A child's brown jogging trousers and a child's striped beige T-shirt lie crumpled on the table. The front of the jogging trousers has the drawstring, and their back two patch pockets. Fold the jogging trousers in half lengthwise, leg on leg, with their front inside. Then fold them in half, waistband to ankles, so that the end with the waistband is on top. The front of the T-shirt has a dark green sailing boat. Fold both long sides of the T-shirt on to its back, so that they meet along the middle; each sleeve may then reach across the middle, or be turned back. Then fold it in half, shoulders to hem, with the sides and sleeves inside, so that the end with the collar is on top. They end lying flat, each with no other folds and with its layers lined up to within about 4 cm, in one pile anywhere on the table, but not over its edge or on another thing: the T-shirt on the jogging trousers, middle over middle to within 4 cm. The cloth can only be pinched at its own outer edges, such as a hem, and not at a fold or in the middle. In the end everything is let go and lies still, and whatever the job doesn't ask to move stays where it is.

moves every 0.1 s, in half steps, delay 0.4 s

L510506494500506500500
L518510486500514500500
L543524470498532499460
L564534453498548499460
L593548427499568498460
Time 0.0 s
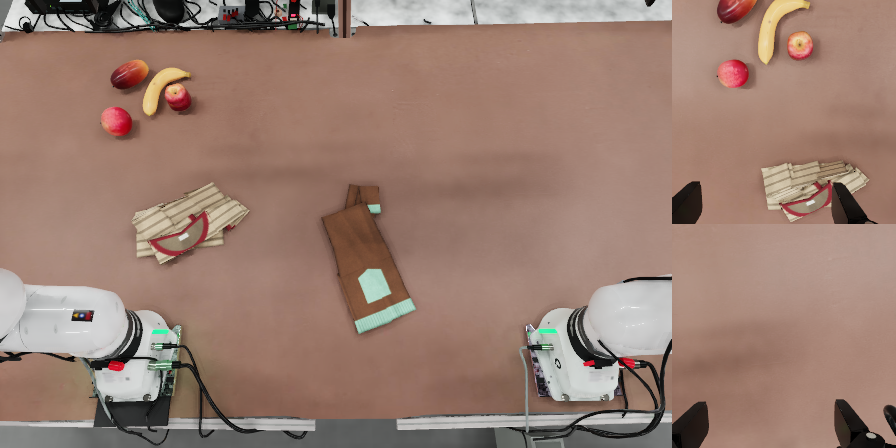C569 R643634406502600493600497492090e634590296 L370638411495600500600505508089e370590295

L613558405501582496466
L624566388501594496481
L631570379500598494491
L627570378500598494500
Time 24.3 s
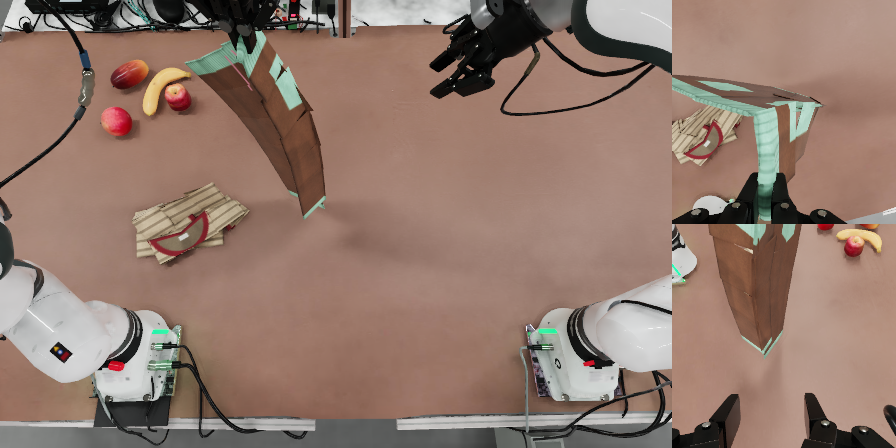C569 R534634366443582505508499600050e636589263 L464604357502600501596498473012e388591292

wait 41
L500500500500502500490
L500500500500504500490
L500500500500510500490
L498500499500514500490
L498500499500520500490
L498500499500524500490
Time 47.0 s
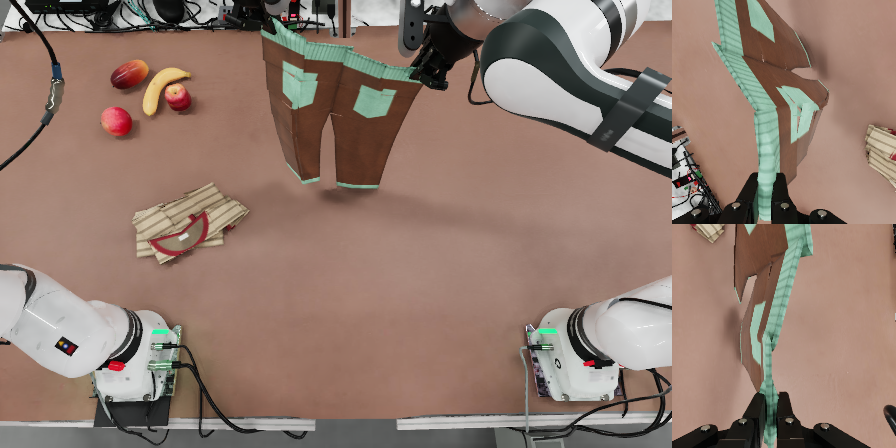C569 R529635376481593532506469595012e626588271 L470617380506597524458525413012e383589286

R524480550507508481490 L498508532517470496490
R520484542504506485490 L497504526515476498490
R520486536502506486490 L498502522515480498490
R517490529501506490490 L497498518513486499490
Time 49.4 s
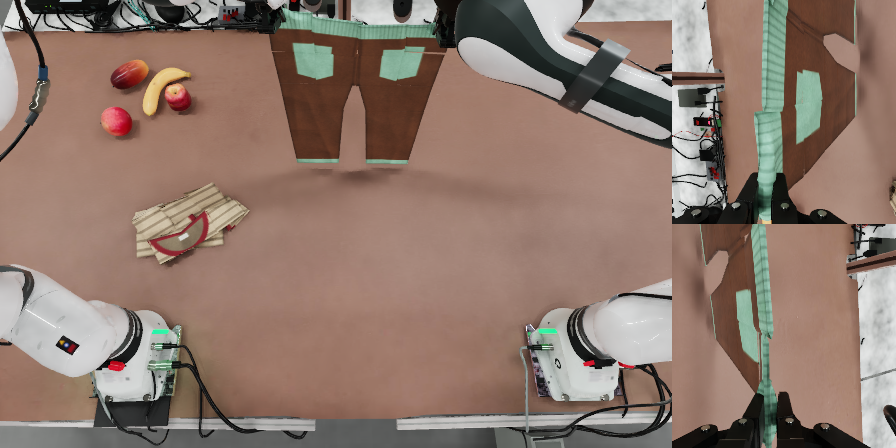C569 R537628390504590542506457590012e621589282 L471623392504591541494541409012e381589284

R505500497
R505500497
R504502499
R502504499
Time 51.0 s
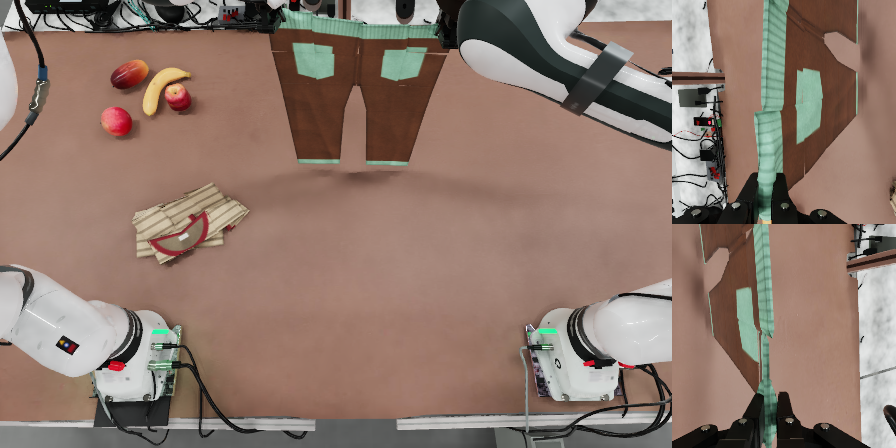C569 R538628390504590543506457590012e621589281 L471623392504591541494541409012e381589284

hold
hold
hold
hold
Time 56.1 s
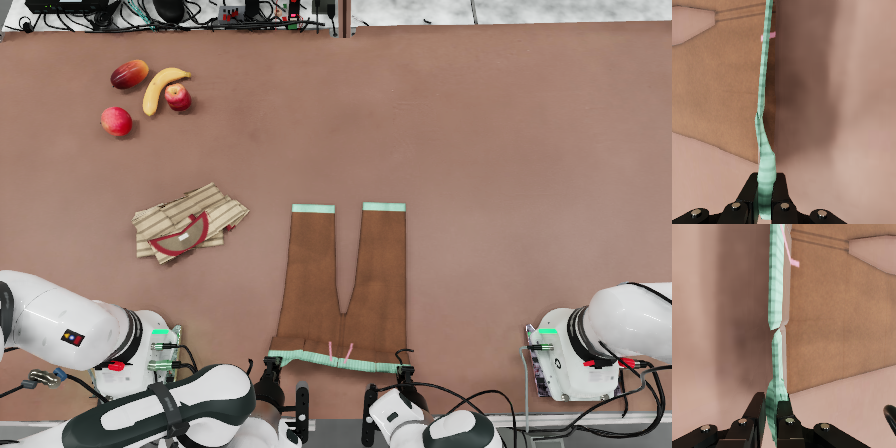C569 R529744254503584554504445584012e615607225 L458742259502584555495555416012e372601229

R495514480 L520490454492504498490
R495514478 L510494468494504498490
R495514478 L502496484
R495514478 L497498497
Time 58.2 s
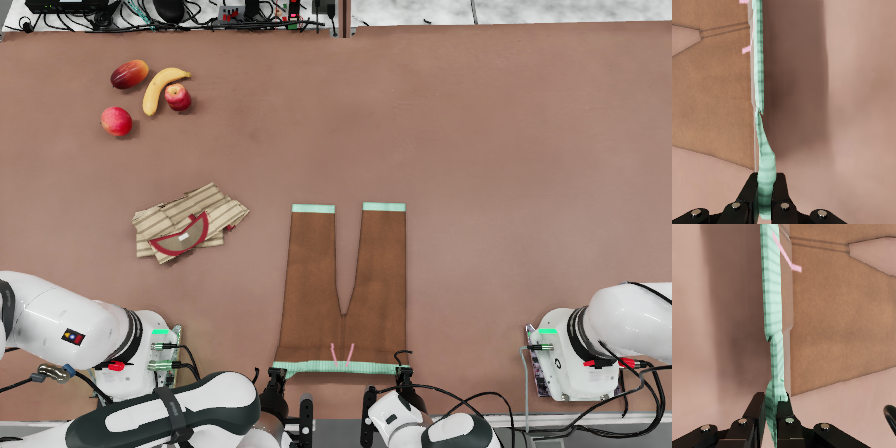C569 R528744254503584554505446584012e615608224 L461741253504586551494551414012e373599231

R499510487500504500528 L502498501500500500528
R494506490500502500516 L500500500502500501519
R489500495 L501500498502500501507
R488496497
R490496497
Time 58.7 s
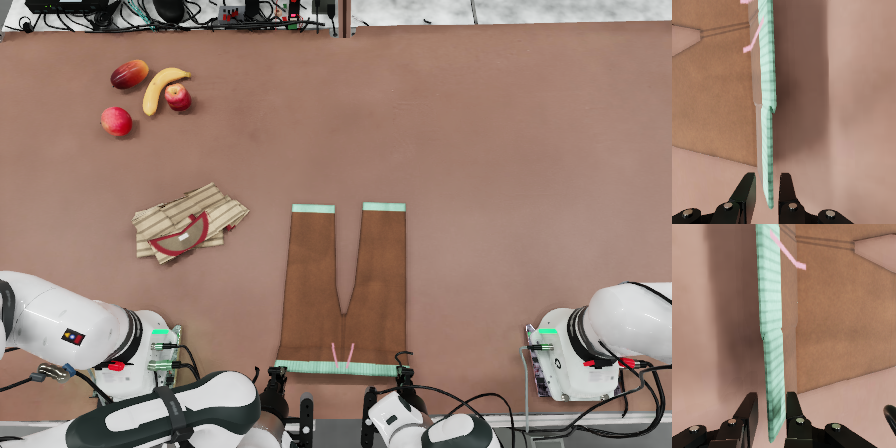C569 R529746253504584554505446584037e615609224 L461740253504586551495551414032e373599232

R497496497
hold
hold
L504498499
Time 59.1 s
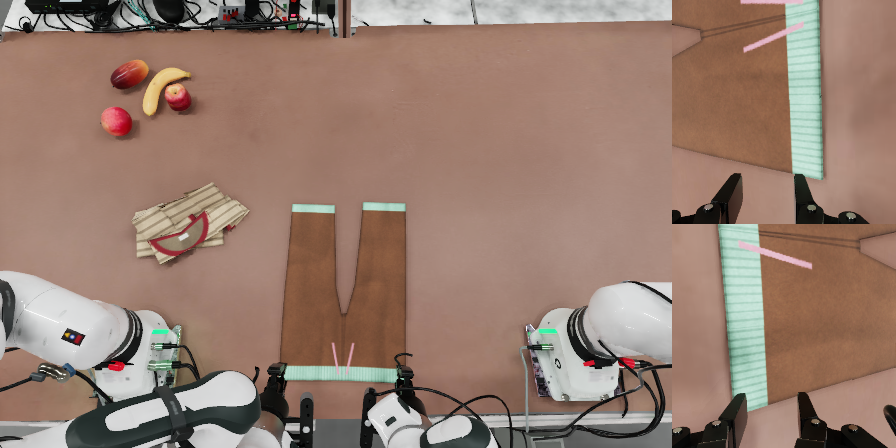C569 R528746252504584554505446584040e614609223 L461740253504586551495551414039e373599231

R504498501 L504498501
L504498501
hold
R501494490 L500496492
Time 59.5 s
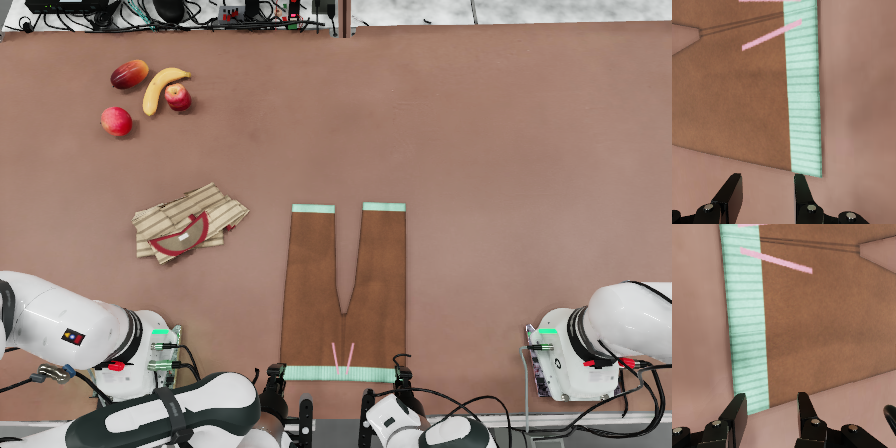C569 R528746252504584554506446584040e614609223 L461741253504586551494551414039e373599231

R501490482 L498494483
R502478459 L494482461498498499500
R505468441499500502500 L488472441497496497500
R515450434498506506500 L479460430490482491500
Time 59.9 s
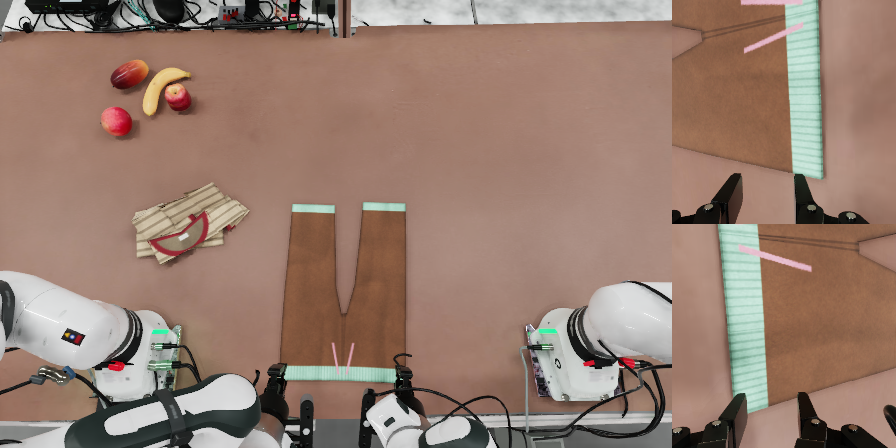C569 R528746252504584554506446584040e614609223 L461740253504585552494552415039e373600231

R523436436496510509500 L474452427483468485500
R527430484490522514500 L467452444471444476500
R532432529483530516500 L461458459462426470500
R529450594477538517500 L464478489458412471500
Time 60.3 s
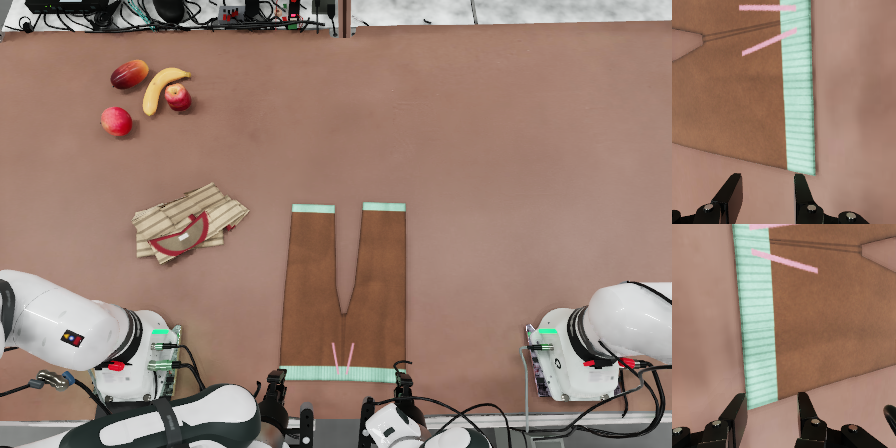C569 R528743246504584555507445583040e616609223 L461737247505585553497553415039e370599232

R533470643473544516500 L465498516459408475500
R533492668471544517500 L474520545462402480500
R531504675471544517500 L484534562463398482500
R530512669472544520500 L492542572464394480500
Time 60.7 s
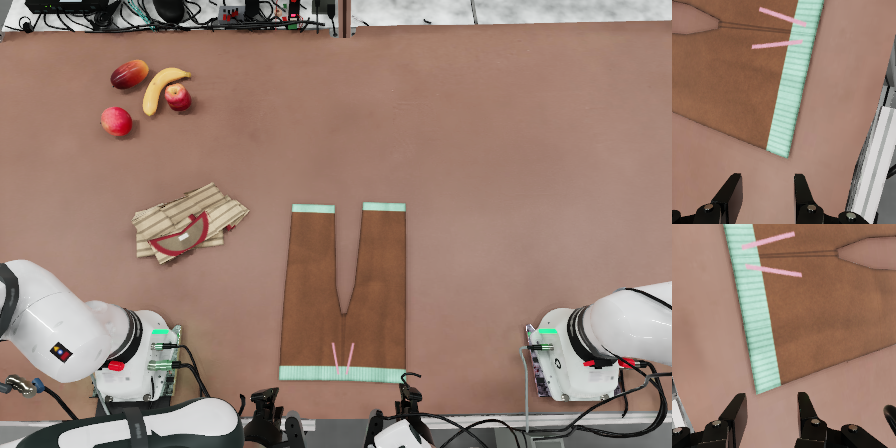C569 R528732246502585553523448582040e622605226 L459728239505591542532538413039e363597235

R524516661473542518500 L494548577461392482500
R499522655473544518500 L493548575463396482500
R473528650473546516500 L492548570465400485500
R449534625474542512500 L486544552471420491500
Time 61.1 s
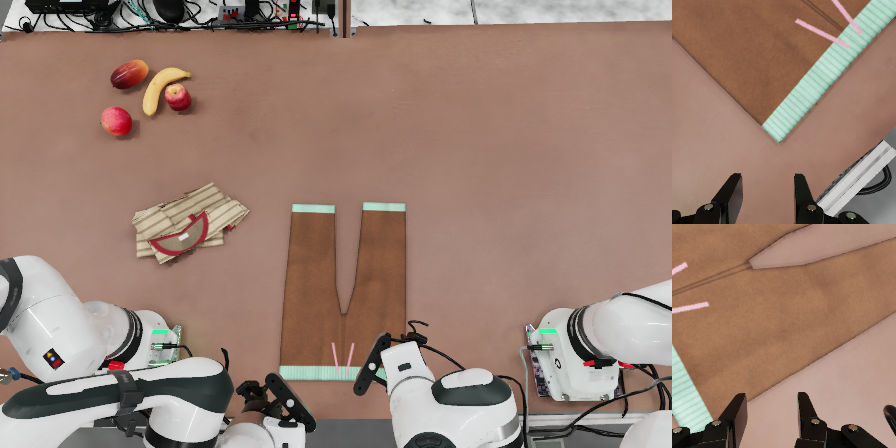C569 R528727274504590543550460577040e622599236 L458729244498597524574517435039e361595239

R442532588477534509500 L482538530478448496500
R425526565479530509500 L481536516482462499500
R429516543481522510500 L481534503485476502500
R412516562483530510500 L479534501487484503500
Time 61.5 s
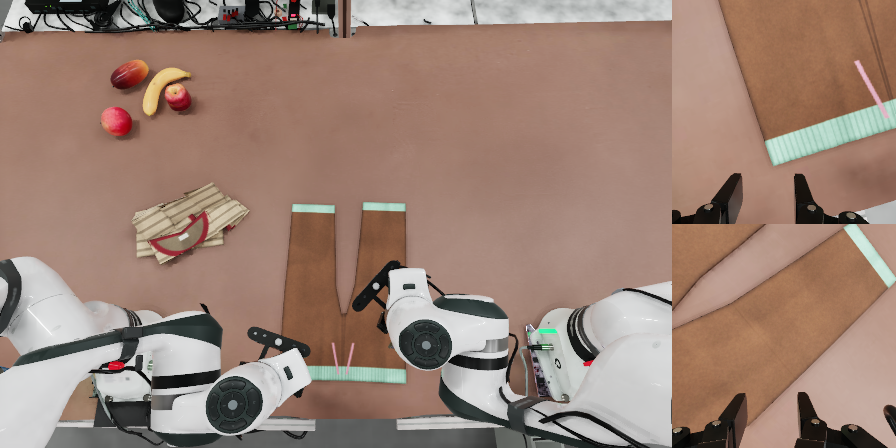C569 R525727300505593535570472565040e614596246 L460732255502600509597500477039e363595241

R396516581481538510500 L478532498488490505500
R381518608481544508500 L478532498488492505500
R373522632486544507500 L478532498488492505500
R366528643489544503500 L478532498488494505500
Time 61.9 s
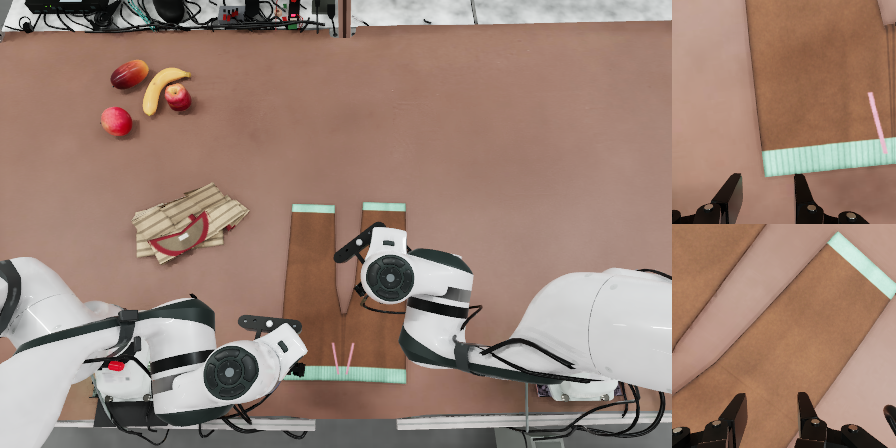C569 R515730311506597526582481554040e599598257 L461732257504600506599497490039e364594241

R362532642489544503500 L480530499490494506500
R357530638489544503500 L483524494490498506500e522492518
R352526639488546505500 L490514491493500504500e516496508
R357518636490546508500 L498506493
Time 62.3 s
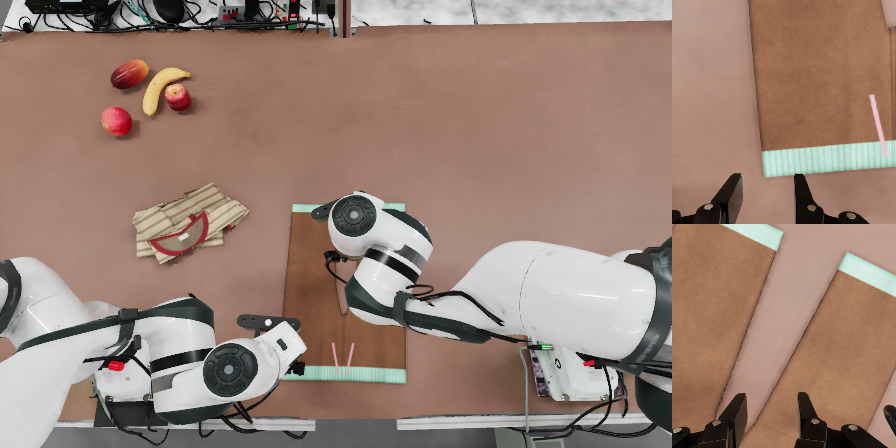C569 R498731327504599512594492533040e583606264 L460733258504600505600497492039e365594243

R360512633490544508500
R385502609494536507500 L502498499
R408494585496526507500 L504496499
R436486556500516506500 L504496501
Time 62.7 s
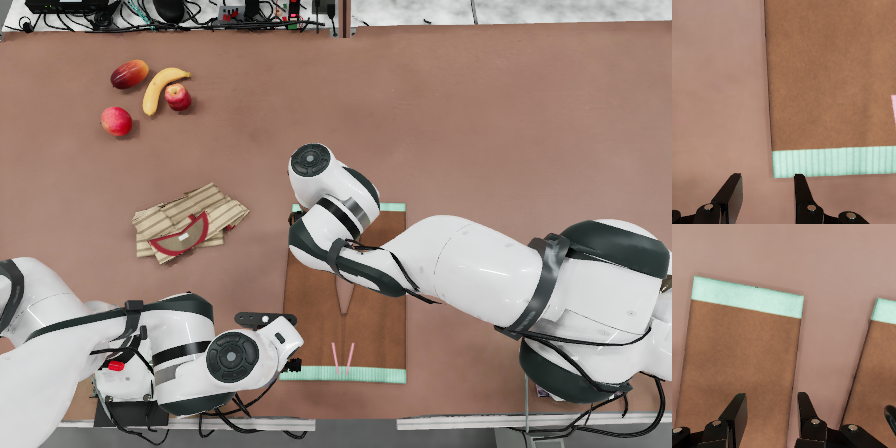C569 R480737345504600503599495509040e566624274 L458737257501600500600499494039e368592245

R456476534503508505500 L504494501
R470468521503504505500 L503494503
R477464517503504505500 L503494505
R483462518503504505500 L501496504
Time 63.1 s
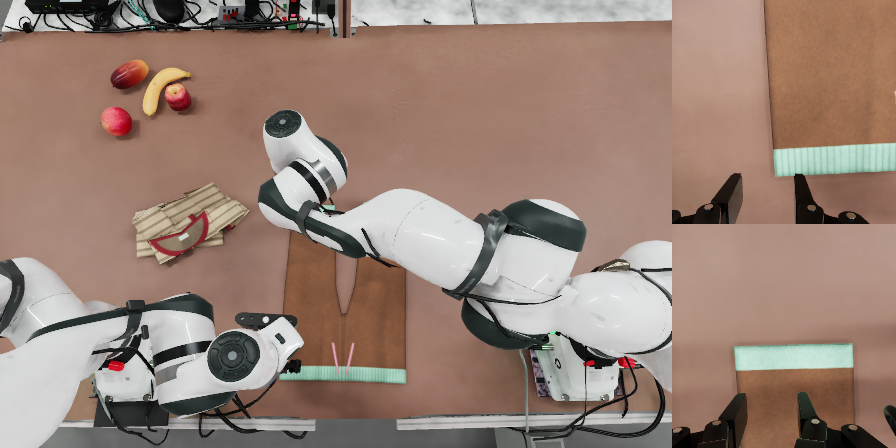C569 R468741358503600497600497494040e558639286 L457737257501600500600499493039e368592246

R486464523503504505500 L498496506
R492468523 L498496506
R497476518 L497496505
R500486508 L497496503
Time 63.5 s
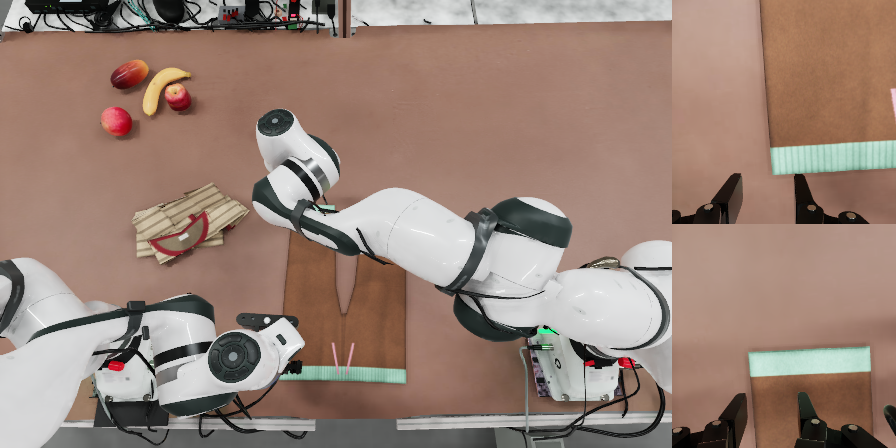C569 R465742358503600497600497493040e557642289 L458737257501600500600499493039e368592245

R502494499 L497498503
R502498494 L495498503
R502500494 L494500500
R502500494 L494500500
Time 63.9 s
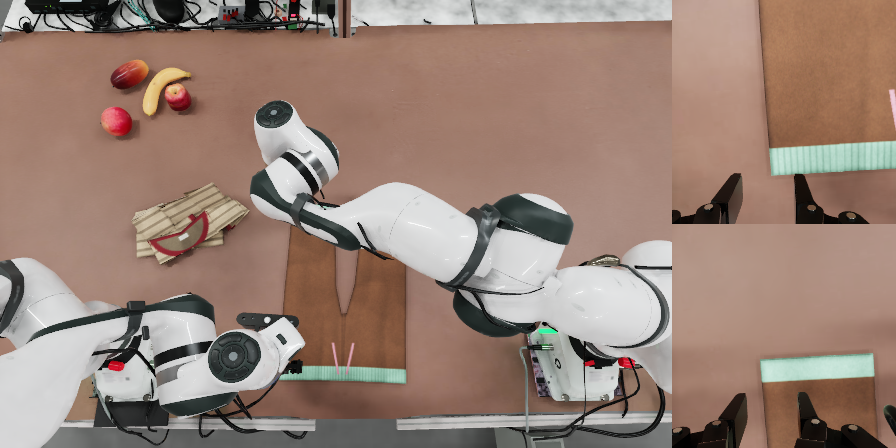C569 R464738361501600499600499492040e557642290 L458736257502600500600498493039e368592245

R502500494 L496502499
R502500494
R502500494
R503500497
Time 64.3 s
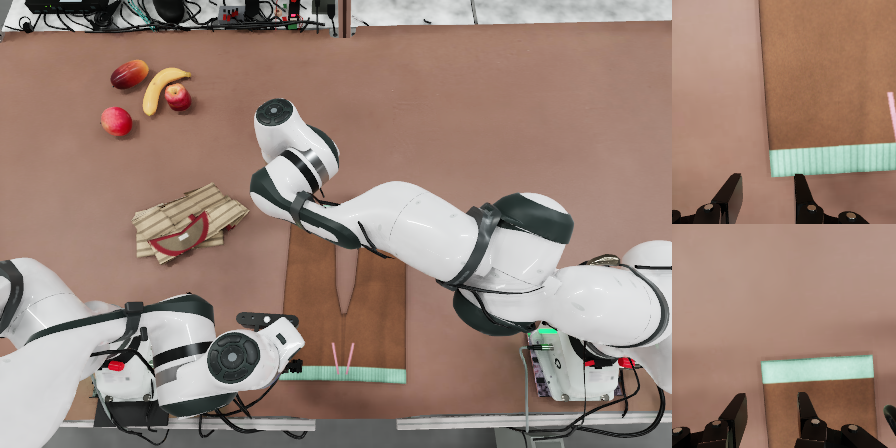C569 R464738361501600498600499492040e557642290 L458736257501600501600499493039e368593244

R504500499
R504500499
R504500499
hold
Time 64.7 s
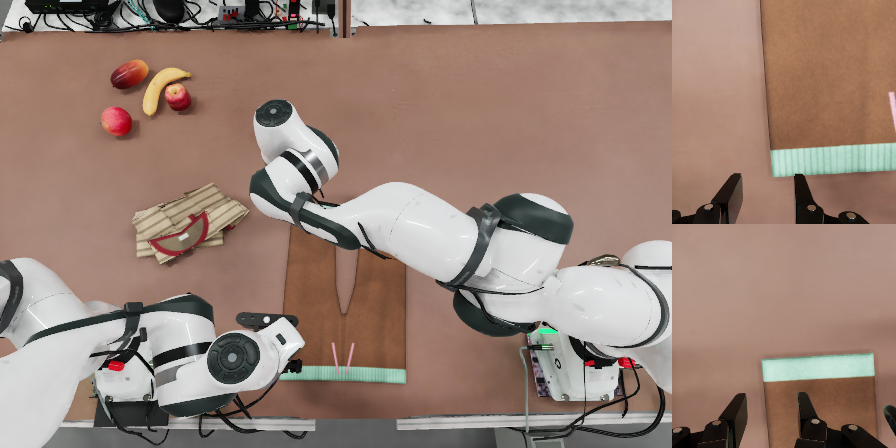C569 R463738360501600498600499492040e557642290 L458736257501600501600499493039e367593244

hold
hold
hold
hold
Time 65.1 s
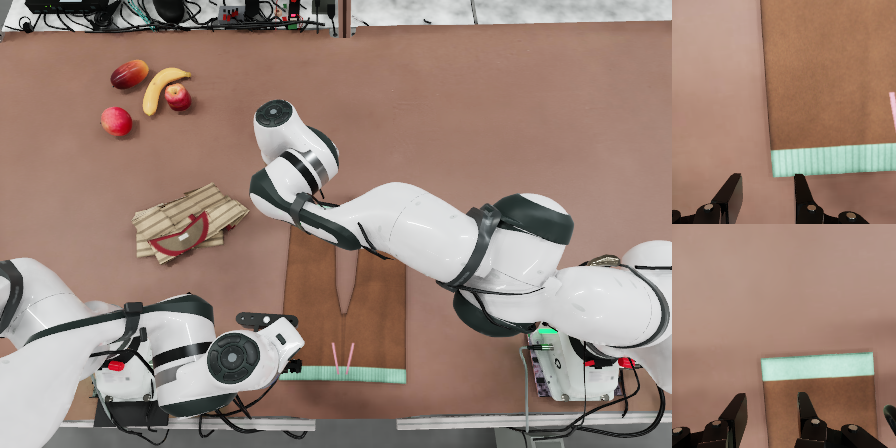C569 R464738360501600498600499492040e557642290 L458736257501600501600499493039e367593244

hold
R499500504
R499506504 L501504498499498502500
R497512503 L501510498
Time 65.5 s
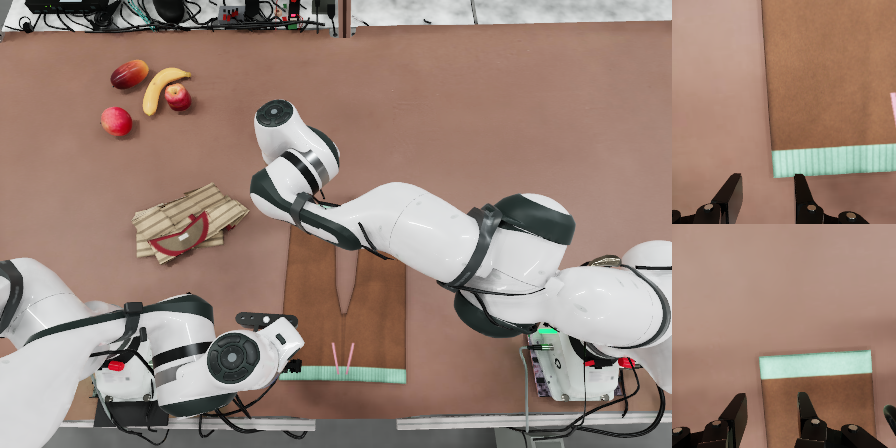C569 R464738360501600498600499491040e557642289 L458736257501600501600499493039e368593244

R495526503502496501500 L501522496502496509500
R491540504 L503532497503494513500
R484558504504494501500 L507546496504494517500
R480576505504492501500 L516554488501492521500
R480580507504490501500 L524558477496492522500
R477578509504488501500 L531556469493490521500
R477560510504490501500 L538544466489492518500e603522502
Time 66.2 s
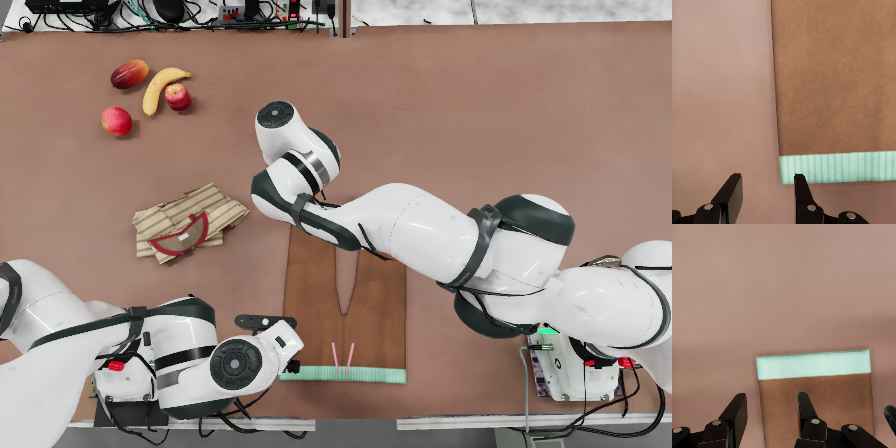C569 R465740359501600498600498491040e557643289 L455740259496600506600504494039e373594243

R474544512501490502500 L538536473494492515500e579532473
R476528512501492502500 L532522479497494512500
R478518513501492502500 L531516492502498507500
R479514515501494504500 L530508497
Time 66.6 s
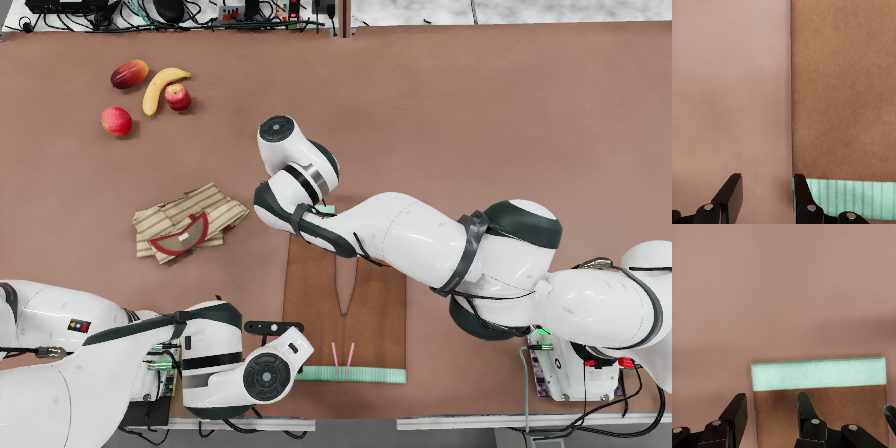C569 R464749359502600499600498493040e555647289 L454751258484598507599517498039e386595244

R481512516501494504500 L531502500
R481514516499494502500 L532496498
R484514514499494502500 L529496501
R484514512 L529496501
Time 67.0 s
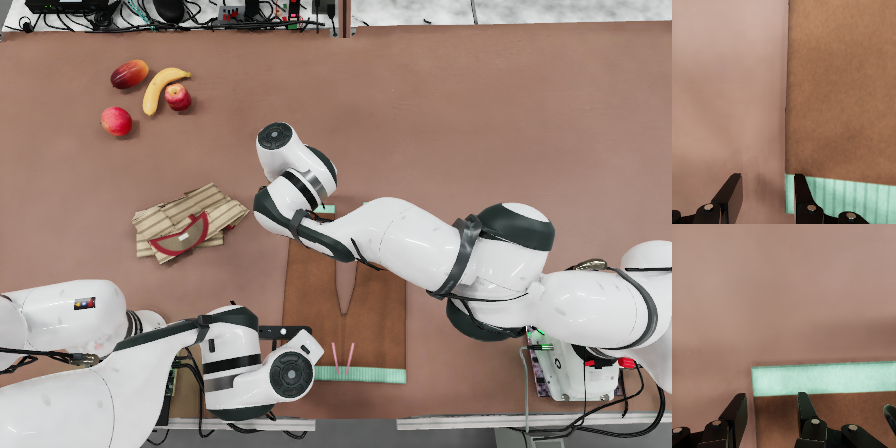C569 R464751358503600499600497494040e555649289 L454754255477597505597523501039e394598243

R486510507 L528496503
R488502499 L526496503
R491496496 L520496501
R496492493 L513496499
